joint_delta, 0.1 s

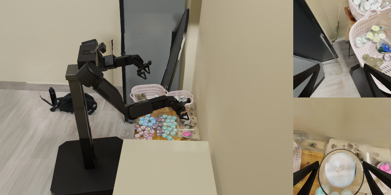R joints -43 8 36 -52 -31 -24 44, 655 -168 74, 67 -3 -74, -5 -100 0, 99. L joints 12 -43 -9 103 48 -9 -71, 438 301 161, 51 -26 -82, -45 -89 0, 99. Camera 133 -1609 1255, 13 82 -56, 99 -16 0

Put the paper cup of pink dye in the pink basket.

R500499503502503496506501 L500500500500500500500499
